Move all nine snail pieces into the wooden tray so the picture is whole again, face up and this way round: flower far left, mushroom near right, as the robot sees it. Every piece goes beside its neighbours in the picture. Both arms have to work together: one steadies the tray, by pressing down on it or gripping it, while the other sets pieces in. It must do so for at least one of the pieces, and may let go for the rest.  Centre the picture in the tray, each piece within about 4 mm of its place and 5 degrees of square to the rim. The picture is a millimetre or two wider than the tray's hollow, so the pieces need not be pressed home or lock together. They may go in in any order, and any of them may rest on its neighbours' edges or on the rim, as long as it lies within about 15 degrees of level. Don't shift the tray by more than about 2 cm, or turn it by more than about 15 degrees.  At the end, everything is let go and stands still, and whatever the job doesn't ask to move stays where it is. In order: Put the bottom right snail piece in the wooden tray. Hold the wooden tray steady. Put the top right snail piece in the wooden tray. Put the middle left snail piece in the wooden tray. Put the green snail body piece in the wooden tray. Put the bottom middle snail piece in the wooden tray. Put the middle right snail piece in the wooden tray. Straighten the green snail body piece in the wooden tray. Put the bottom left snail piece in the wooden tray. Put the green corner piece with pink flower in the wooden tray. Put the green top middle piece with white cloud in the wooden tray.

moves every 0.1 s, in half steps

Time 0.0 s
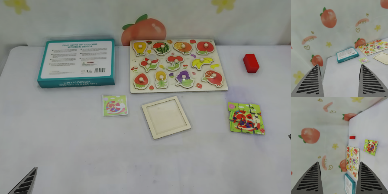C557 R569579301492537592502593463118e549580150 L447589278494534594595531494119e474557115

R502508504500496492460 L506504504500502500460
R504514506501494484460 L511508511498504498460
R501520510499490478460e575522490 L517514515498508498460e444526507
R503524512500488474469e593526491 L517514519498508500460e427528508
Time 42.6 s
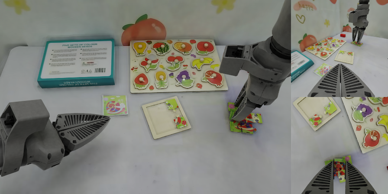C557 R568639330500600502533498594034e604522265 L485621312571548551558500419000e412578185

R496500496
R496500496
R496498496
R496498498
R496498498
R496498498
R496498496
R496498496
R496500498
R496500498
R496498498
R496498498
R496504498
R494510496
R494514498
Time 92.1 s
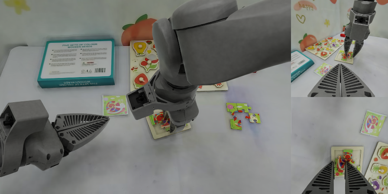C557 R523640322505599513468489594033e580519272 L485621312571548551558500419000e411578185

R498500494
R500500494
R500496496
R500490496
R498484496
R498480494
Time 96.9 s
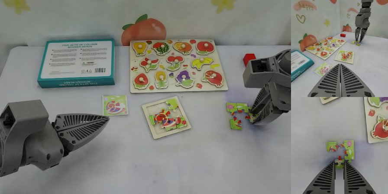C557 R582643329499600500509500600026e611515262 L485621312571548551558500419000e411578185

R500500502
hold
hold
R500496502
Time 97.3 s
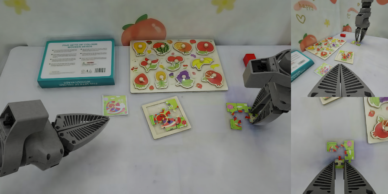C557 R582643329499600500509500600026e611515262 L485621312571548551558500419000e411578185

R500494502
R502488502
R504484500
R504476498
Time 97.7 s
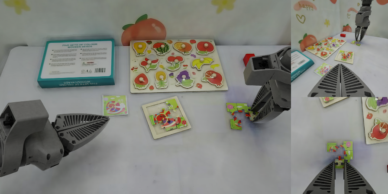C557 R581641329499600501508499600026e611514261 L485621312571548551558500419000e411578185

R504470498
R504476500
R504488500
R506498498
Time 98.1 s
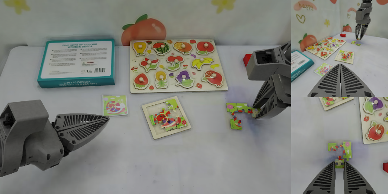C557 R581637329499600501508499600026e611511261 L485621312571548551558500419000e411578185

R506502496
R504502498
R504500498
R504500498
R504502498
R504502498
R504500498
R504500498
R504500498
R504502498
R504502498
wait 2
R484500507498494498500e485506509
R428498526498480498500e450518529
R353500542500466500500e409534547
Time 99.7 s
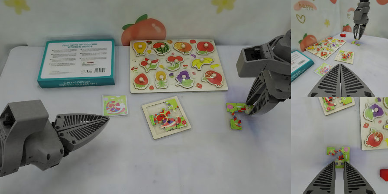C557 R573636333500600500500500600026e605514264 L485621312571548551558500419000e411578185

R294510526498454504500e377552549
R272518497494452506500e366562538
R293520472492458506500e376560523
R358518468494472504500e415544509
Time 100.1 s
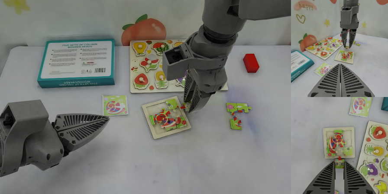C557 R536637333498600497473502596026e584522271 L485621312571548551558500419000e411578185

R435512480496488502500e462522502
R482506493
hold
hold
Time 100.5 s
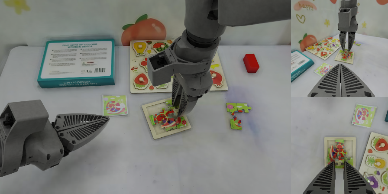C557 R529638331497600495468504595026e579525271 L485621312571548551558500419000e411578185

hold
R498504500
R498506500
R498508500
R498508502
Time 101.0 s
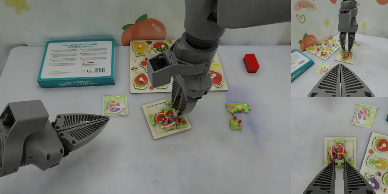C557 R528640331497600495468504595026e579526271 L485621312571548551558500419000e411578185

R498506502
R498504502
hold
hold
R500500504
R500500504
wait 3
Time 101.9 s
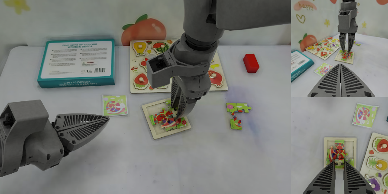C557 R528640331497600495468504595026e578527271 L485621312571548551558500419000e411578185

R500500502500498500509
R500500500500498500509
R500502498500500500507
R502502496
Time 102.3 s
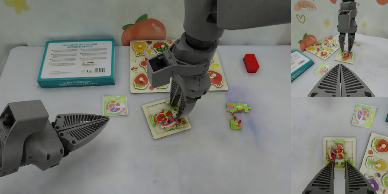C557 R528640331497600495467503594033e578527271 L485621312571548551558500419000e411578185

hold
hold
R500494498
R500488498
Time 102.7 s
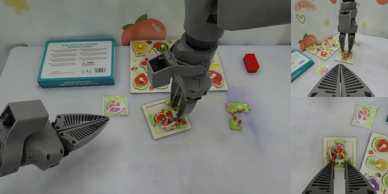C557 R528640331497600496467503594033e579526271 L485621312571548551558500419000e411578185

R506484498500496500500
R510482495500492500500
R518486493500484500500
R524488493500480500500
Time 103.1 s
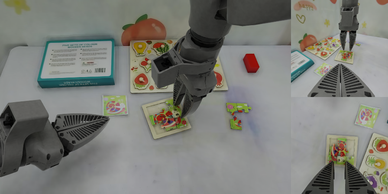C557 R531637331497600496461503592033e582523271 L485621312571548551558500419000e411578185

R520492495500484500500
R522494495500482500500
R526496494502478500500e524472497
R529494492502476502500e528470498
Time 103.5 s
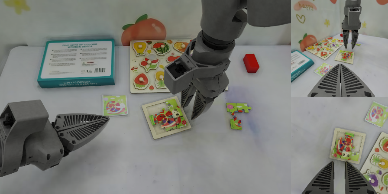C557 R536638330498600496450503587033e586520271 L485621312571548551558500419000e411578185

R512490497500484502500
R516494497500484500500
R526498496502478500500
R528498494502476500500
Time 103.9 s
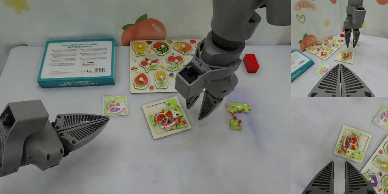C557 R540637329498600497438501578033e591517270 L485621312571548551558500419000e411578185

R518496495500484502500
R516496495500484502500
R524498495502480500500
R528498494502476500500
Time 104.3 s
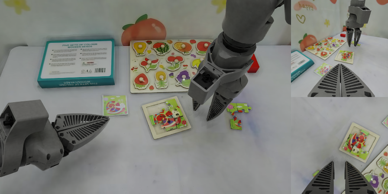C557 R545637328498600497428500569033e594516269 L485621312571548551558500419000e411578185

R518496495500484500500
R518496495500484500500
R524498495502478500500
R528498494502476500500
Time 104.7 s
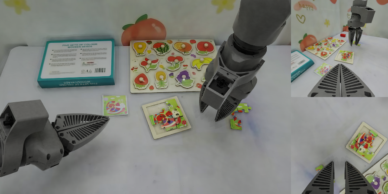C557 R550637327499600498419500559033e598515268 L485621312571548551558500419000e411578185

R518498493500484500500
R518498495500484500500
R524498495500478500500
R528496496502476500500
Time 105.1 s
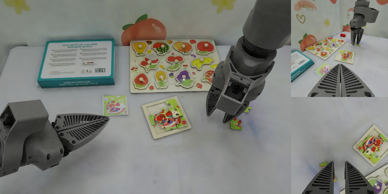C557 R554637326499600498412500547033e600514267 L485621312571548551558500419000e411578185

R520496499502486500500
R516498495500486500500
R520500495500482500500
R524498497500482500500
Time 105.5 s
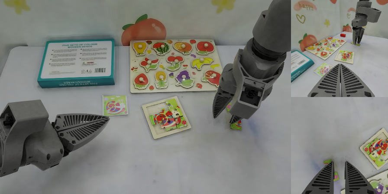C557 R557637325499600498408500538033e602513266 L485621312571548551558500419000e411578185

R522498499500484500500
R514498499502490500500
R514500499502490500500
R514500499500490500500
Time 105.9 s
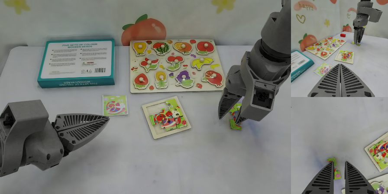C557 R561637325499600499405499530033e603513266 L485621312571548551558500419000e411578185

R514502497500490500500
R514504499500490500500
R512504495500490500500
R510502497500492500500
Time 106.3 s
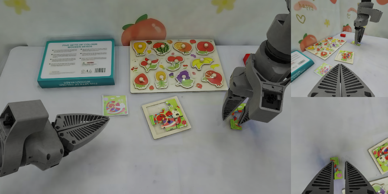C557 R563637325499600499403499523033e604513265 L485621312571548551558500419000e411578185

R510502495500492500500
R508500496500492500500
R508500496500494500500
R506502498500494500500
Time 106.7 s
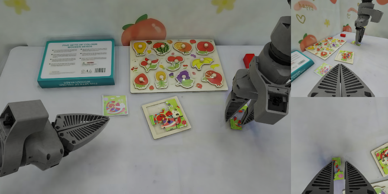C557 R565638324499600500402499518033e605513265 L485621312571548551558500419000e411578185

R508504498500494498500
R508506498500494498500
R508506496500494500500
R510506497500494500500
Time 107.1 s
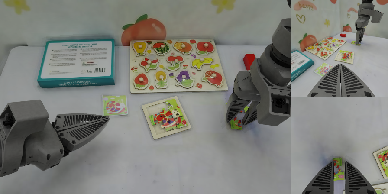C557 R566639324499600500401499514033e605513265 L485621312571548551558500419000e411578185

R510508497500494500500
R506506496
R504504496
hold
